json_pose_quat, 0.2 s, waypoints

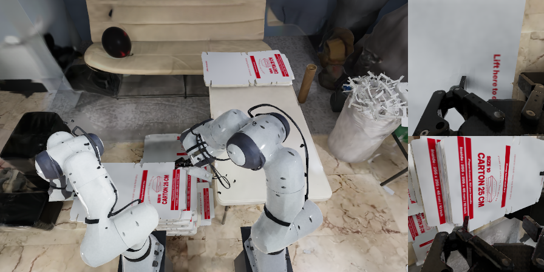R 387 104 -4, 2 59 -81, 3 81 59, 88. L 353 707 -179, -1 -13 -99, 2 99 -13, 88. Camera -181 16 1152, 56 -3 -82, -4 -100 1
{"right": {"position": [0.387, 0.104, -0.004], "rotation": [0.004, 0.019, 0.950, 0.311], "gripper": 0.088}, "left": {"position": [0.353, 0.707, -0.179], "rotation": [0.003, -0.010, -0.998, 0.063], "gripper": 0.088}}

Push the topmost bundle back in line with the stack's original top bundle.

{"right": {"rotation": [0.003, 0.019, 0.950, 0.311]}, "left": {"position": [0.352, 0.706, -0.178], "rotation": [0.002, -0.009, -0.998, 0.063]}}
